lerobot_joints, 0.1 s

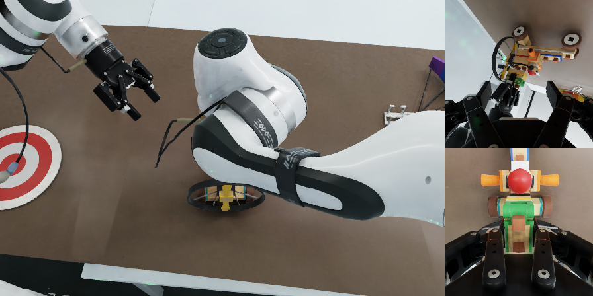R joints 51 4 0 -111 0 114 47, 346 44 170, -2 0 -100, 11 -99 0, 32. L joints -18 3 13 -113 -44 82 -74, 437 224 220, -45 -68 -58, 89 -28 -36, 80. Camera -7 8 859, 49 6 -87, 10 -99 -1
{"right_j1.pos": 50.7, "right_j2.pos": 4.1, "right_j3.pos": 0.3, "right_j4.pos": -110.6, "right_j5.pos": -0.3, "right_j6.pos": 114.3, "right_j7.pos": 46.8, "right_grip.pos": 36, "left_j1.pos": -18.2, "left_j2.pos": 3.5, "left_j3.pos": 13.0, "left_j4.pos": -113.5, "left_j5.pos": -43.8, "left_j6.pos": 82.3, "left_j7.pos": -74.4, "left_grip.pos": 92}

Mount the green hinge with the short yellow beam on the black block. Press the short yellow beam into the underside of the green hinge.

{"right_j1.pos": 50.7, "right_j2.pos": 4.0, "right_j3.pos": 0.3, "right_j4.pos": -110.8, "right_j5.pos": -0.3, "right_j6.pos": 113.9, "right_j7.pos": 46.7, "right_grip.pos": 0, "left_j1.pos": -18.2, "left_j2.pos": 3.5, "left_j3.pos": 13.0, "left_j4.pos": -113.5, "left_j5.pos": -43.8, "left_j6.pos": 82.3, "left_j7.pos": -74.4, "left_grip.pos": 91}
